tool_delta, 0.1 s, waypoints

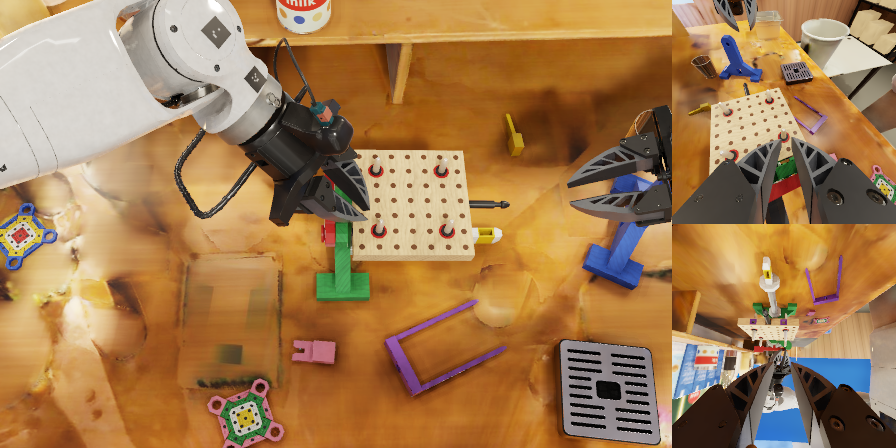R 258 559 296, -89 45 0, 0 2 -100, 21. L 25 604 295, 63 74 -24, -34 -2 -94, 22. Camera 784, 0 91 42, 100 0 0

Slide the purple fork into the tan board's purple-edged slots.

R501500499500500500501 L485510456501500500499
